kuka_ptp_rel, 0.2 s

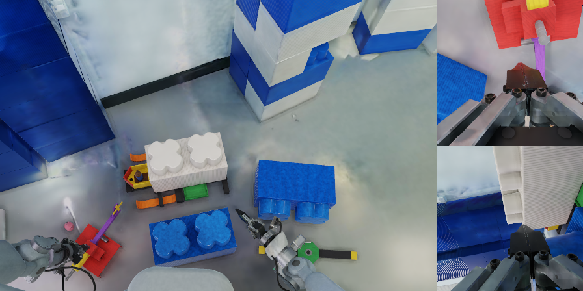R joints -66 38 -23 85 123 -8 -41, 384 -123 229, 69 72 -10, -11 -3 -99, 0. L joints 109 19 -6 -112 111 1 1, 238 389 188, 24 -23 -94, 65 76 -2, 0. Camera 52 -42 1570, 40 0 -92, 4 -100 2

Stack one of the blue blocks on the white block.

R: PTP_REL {A1 -1.05, A2 1.81, A3 0.59, A4 -3.00, A5 -1.40, A6 -0.86, A7 -1.10}
L: PTP_REL {A1 1.43, A2 0.16, A3 -3.22, A4 -0.20, A5 1.68, A6 -1.25, A7 -1.87}
